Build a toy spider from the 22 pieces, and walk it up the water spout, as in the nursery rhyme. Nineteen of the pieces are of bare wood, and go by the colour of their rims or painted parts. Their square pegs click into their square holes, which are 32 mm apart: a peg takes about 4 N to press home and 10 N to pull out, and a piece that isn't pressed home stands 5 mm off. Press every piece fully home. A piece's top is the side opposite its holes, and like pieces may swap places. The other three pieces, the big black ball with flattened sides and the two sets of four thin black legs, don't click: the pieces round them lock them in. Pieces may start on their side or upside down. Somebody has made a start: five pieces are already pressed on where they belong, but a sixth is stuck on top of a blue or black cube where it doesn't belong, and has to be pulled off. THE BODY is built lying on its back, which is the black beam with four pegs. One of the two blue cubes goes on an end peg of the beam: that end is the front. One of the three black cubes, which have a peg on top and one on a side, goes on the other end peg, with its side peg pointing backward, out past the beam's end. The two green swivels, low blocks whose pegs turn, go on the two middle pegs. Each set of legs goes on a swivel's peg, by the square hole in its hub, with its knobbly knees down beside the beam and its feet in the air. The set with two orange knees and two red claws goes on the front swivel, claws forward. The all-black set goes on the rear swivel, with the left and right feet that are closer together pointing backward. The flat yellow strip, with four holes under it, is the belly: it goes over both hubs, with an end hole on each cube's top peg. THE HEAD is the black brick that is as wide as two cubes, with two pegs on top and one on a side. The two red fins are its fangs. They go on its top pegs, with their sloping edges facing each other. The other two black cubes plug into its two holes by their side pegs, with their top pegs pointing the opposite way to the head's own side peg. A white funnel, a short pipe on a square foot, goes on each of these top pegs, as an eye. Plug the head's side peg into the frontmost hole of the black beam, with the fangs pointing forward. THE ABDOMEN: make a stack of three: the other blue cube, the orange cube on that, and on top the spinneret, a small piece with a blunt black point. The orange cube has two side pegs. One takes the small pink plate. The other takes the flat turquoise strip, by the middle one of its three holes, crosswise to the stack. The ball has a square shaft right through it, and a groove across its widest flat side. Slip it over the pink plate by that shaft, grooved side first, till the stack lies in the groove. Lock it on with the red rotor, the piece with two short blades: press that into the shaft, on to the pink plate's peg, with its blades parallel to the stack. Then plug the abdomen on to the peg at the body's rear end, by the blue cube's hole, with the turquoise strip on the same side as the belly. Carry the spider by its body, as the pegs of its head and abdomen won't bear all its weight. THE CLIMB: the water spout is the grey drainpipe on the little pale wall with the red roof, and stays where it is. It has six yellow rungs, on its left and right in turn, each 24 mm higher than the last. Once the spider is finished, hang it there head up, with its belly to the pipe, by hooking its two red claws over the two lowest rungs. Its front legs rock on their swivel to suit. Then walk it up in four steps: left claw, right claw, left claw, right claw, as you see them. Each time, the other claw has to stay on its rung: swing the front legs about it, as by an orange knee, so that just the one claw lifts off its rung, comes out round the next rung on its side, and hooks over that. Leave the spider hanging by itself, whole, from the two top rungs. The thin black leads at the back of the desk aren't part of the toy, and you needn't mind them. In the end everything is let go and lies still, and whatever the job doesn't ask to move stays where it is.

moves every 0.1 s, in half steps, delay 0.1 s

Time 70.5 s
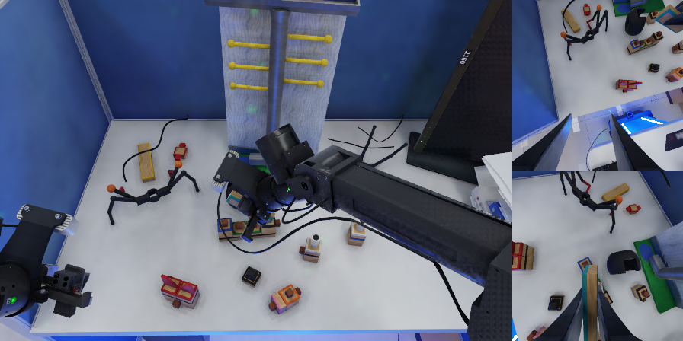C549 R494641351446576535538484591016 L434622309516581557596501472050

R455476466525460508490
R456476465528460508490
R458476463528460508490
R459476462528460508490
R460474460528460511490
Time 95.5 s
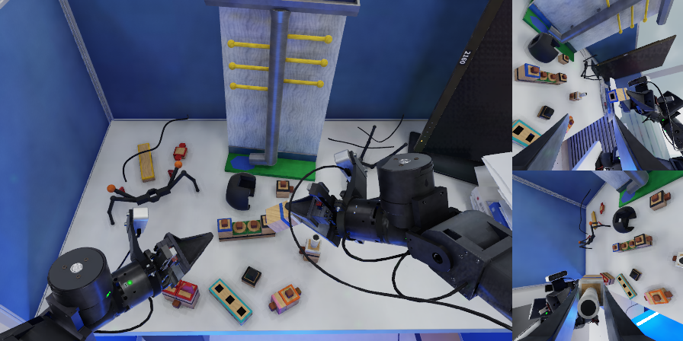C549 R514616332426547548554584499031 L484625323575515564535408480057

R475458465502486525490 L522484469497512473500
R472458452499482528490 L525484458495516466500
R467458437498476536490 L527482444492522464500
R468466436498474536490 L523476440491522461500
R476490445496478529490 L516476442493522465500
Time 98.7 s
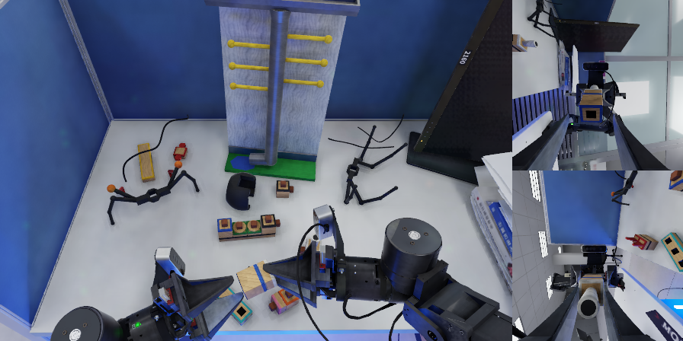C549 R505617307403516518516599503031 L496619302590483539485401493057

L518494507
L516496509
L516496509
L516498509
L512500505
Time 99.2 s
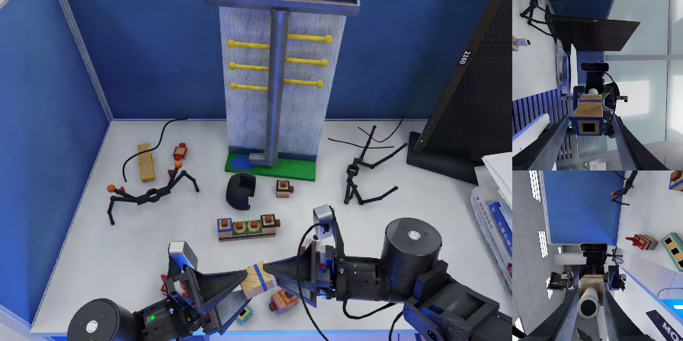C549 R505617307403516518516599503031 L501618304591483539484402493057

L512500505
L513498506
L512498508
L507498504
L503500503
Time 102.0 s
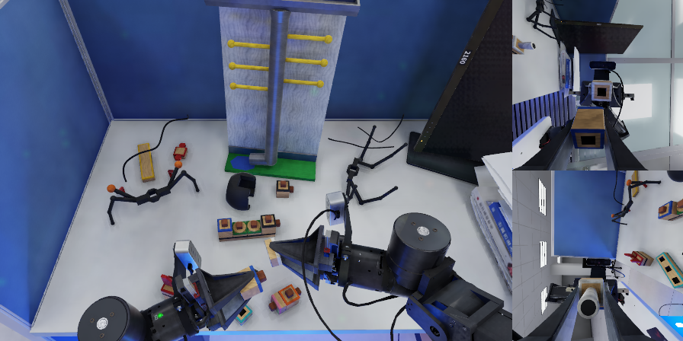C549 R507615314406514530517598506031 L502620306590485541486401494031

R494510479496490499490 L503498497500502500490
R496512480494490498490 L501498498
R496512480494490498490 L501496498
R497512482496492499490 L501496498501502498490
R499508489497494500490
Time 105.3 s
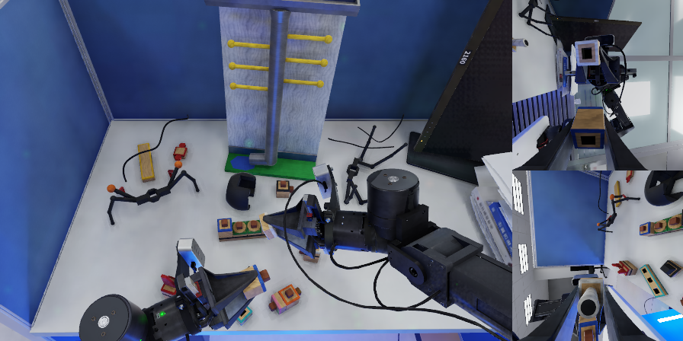C549 R505618329411531533534594502031 L503618305590483539485401493031

R509518587509526474490
R513520586511524472490
R515522590511524469490
R516518577511522472490
R518522577511520469490
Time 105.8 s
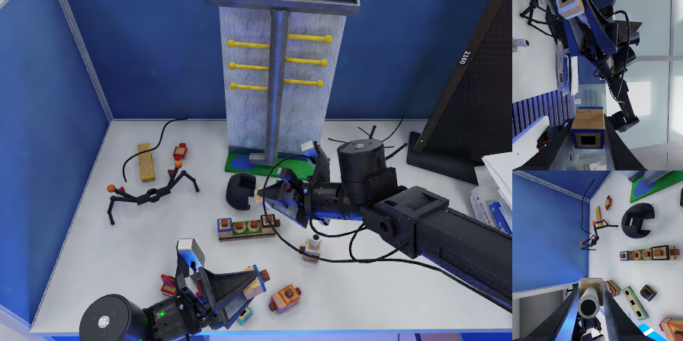C549 R504624346423547543552585501031 L503618305590483539485401493031

R520526584510520467490
R522522569509520471490
R525524566509518468490
R527528576510518464490
R527522563509516471490
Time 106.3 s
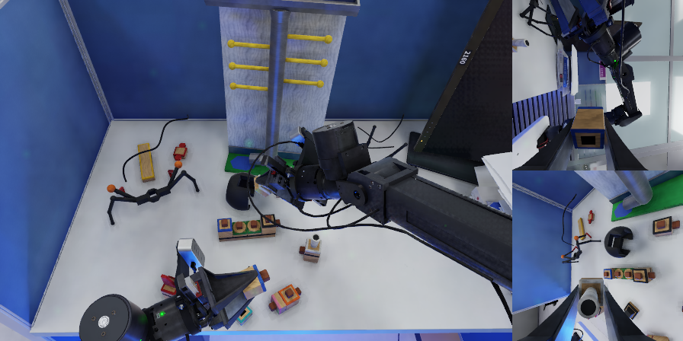C549 R504631359437561549569572499031 L503618305590483539485401493031

R531526559509516468490
R532528567509514463490
R538538575509514455490
R543544569506514453490
R546540563508512451490
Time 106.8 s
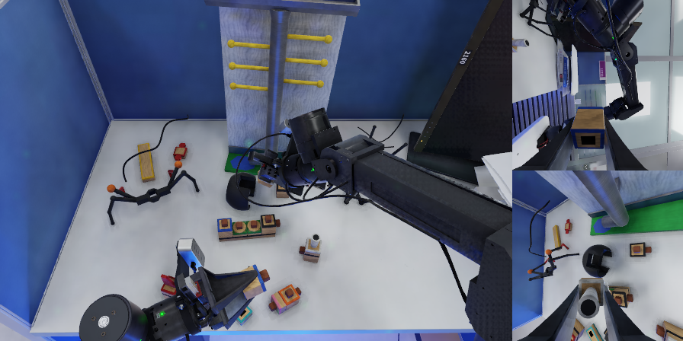C549 R507641371457574552586552497031 L503618305590483539485401493031

R547538559508510451490
R549536556506508453490
R551534552506508453490
R544518535506508466490
R542514531506506468490
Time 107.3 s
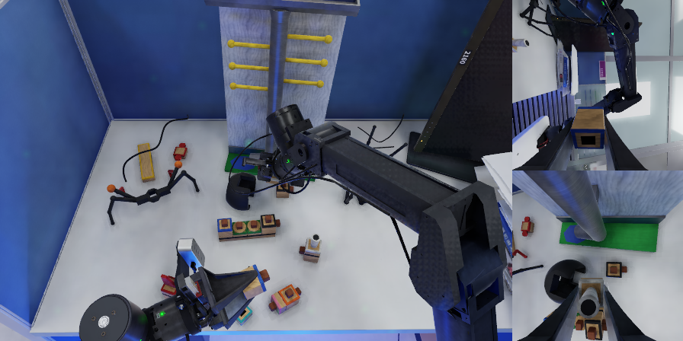C549 R512652380482584552597522498031 L503618305590483539485401493031

R539510534508506470490
R541512532506506468490
R537506524505506476490
R533502520507508482490
R530500520508508488490
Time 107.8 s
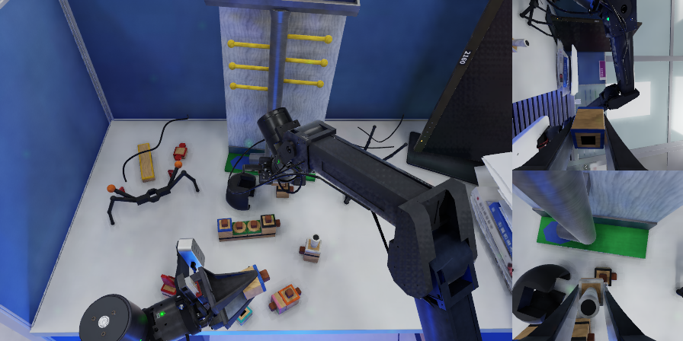C549 R515658383495586550600506500031 L503618305590483539485401493031

R527502521509508489490
R527502521509508489490
R529502522509508489490
R527504521509508489490
R527500521509510489490
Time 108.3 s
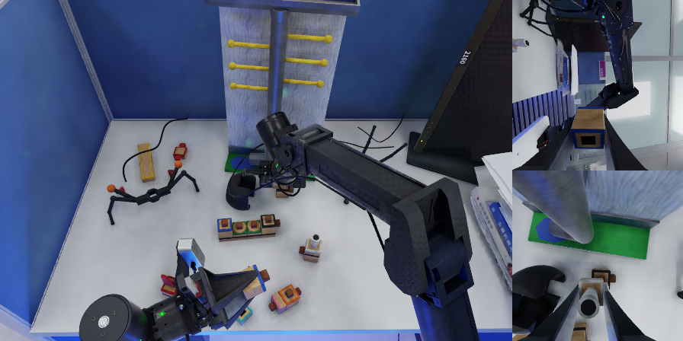C549 R515661384496587550600504501031 L503618305590483539485401493031

R527494521509510492490
R527490518509510492490
R527490518509508492490
R525490517508508494490
R527490515507508492490
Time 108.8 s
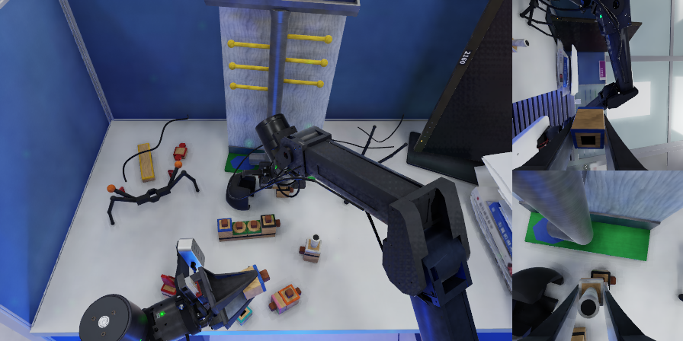C549 R516662384497586551600503501031 L503618305590483539485401493031

R521490513505508494490
R513492509505506497490
R506494505
R500494503
R499492502
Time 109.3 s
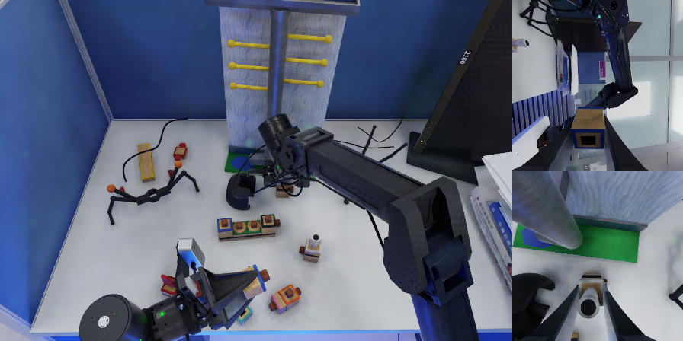C549 R519662386502585553600500497031 L503618305590483539485401493031

R499492502
R499496502
hold
hold
hold
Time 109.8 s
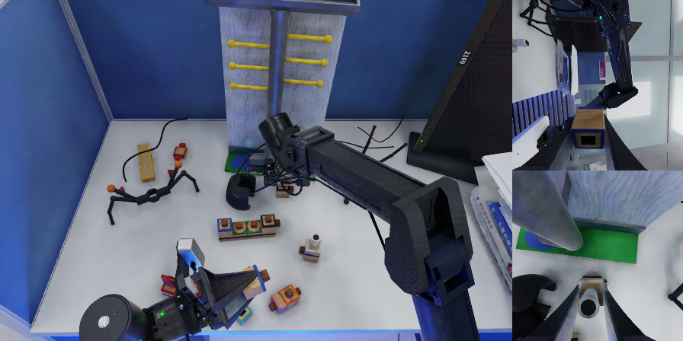C549 R519661386501584554600500497031 L503618305590483539485401493031

R500502497
R500506497
R498506499
hold
R500504500
R502504501
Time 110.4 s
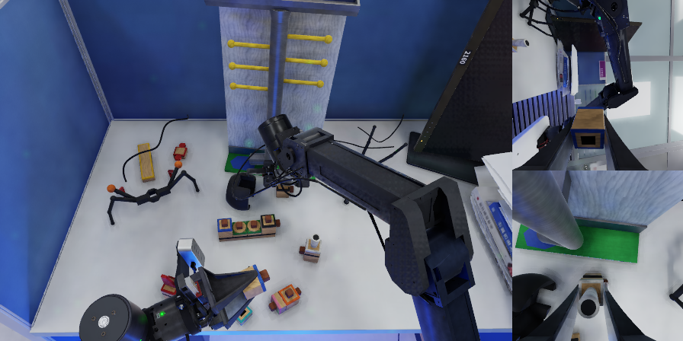C549 R519661386501584554600500497031 L503618305590483539485401493031

R500506500
R500506500
R500508500
R501510498
R503516497496498499490
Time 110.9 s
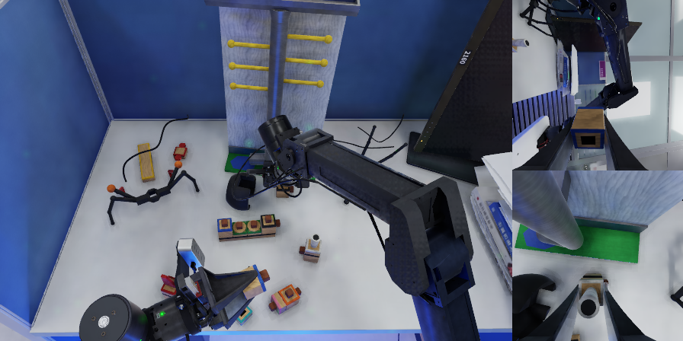C549 R519662386501584554600500497031 L503618305590483539485401493031

R502520494
R502534491493498496490
R504546490490498496490
R506554481485498495490
R508564472481498494490
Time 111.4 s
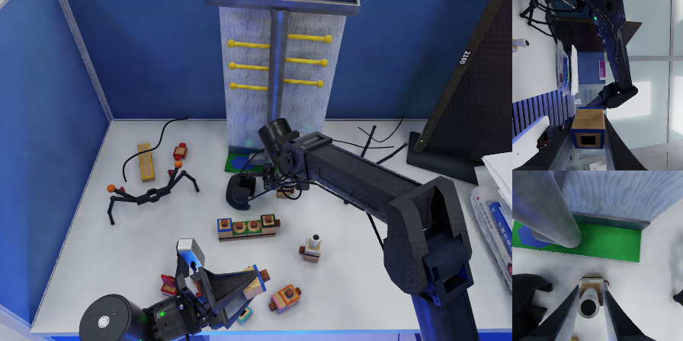C549 R519664386502585553600500497031 L503618305590483539485401493031

R510572467477496493490
R513584458472496492490
R513582458472496492490
R511578459472496492490
R511578459474496493490
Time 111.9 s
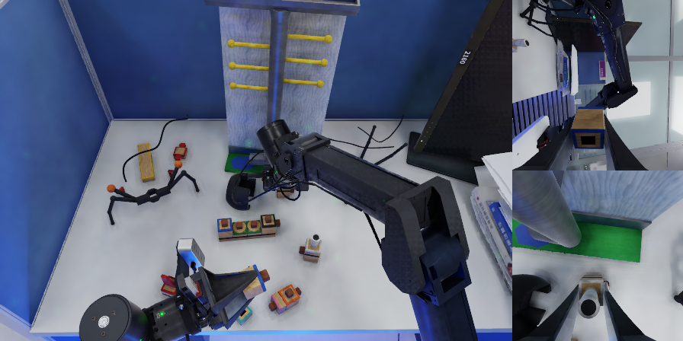C549 R519665386503585553600498497031 L503618305590483539485401493031

R511578459474496493490
R506558471481496497490
R502536483490498499490
R500518494496498502490
R496500505502498504490
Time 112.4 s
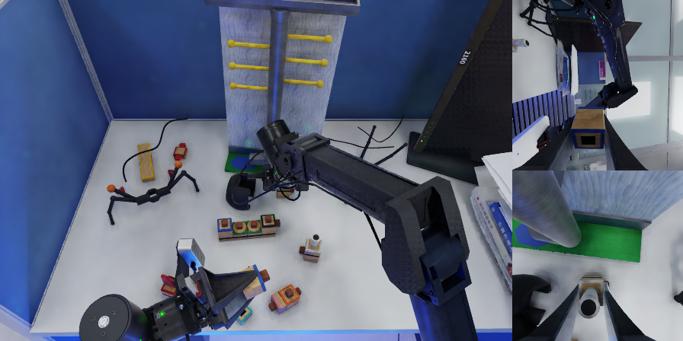C549 R519665386503584554600499497031 L503618305590483539485401493031

R495504503
R496506502
R498506499
R498506499
R498506499
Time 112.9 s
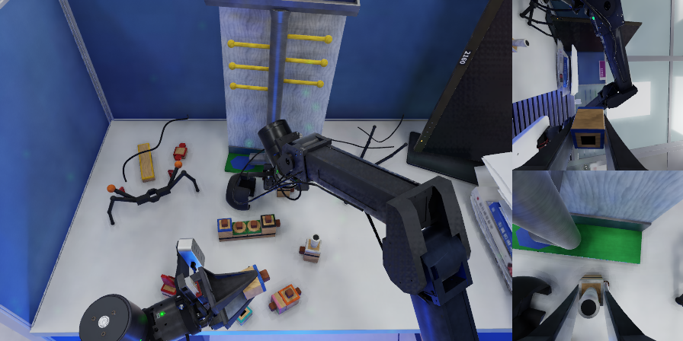C549 R519665386502584554600500497031 L503618305590483539485401493031

R498506499
R498506499
R498506499
R497506497
R498506499
R498504499
R498504499
R498504499
R500504497
R500504497
hold
R503520487490500496490
R507536477481498494490
R510552467475498492490
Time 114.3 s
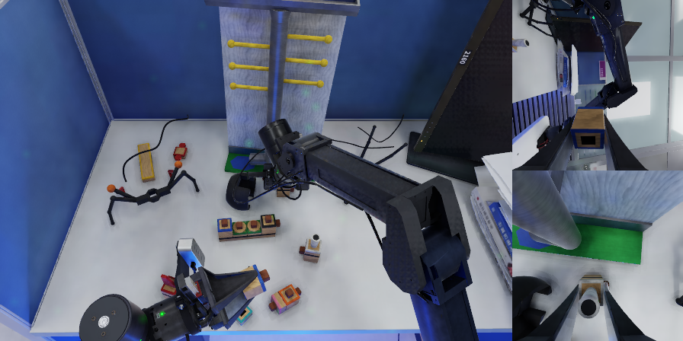C549 R519665387502585553600500497031 L503618305590483539485401493031

R514570454471496491490
R516588445467496490490
R519604435461496487490
R518598439464496490490
R517590441467496490490
